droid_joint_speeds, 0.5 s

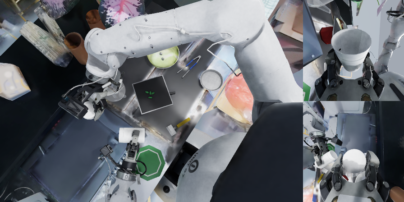R joints -144 75 140 -72 16 -48 17, 482 63 309, -4 74 -67, 100 5 0, 66. L joints 83 -43 -49 -114 -28 -17 -19, 321 18 190, 41 -91 3, -10 -1 99, 62. Camera 246 16 885, 14 -20 -97, -81 -58 0

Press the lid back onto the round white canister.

[-0.01, -0.01, 0.01, 0.00, 0.00, 0.00, 0.01, 0.79, 0.10, 0.02, -0.08, 0.01, 1.18, -0.34, 0.44, 0.82]
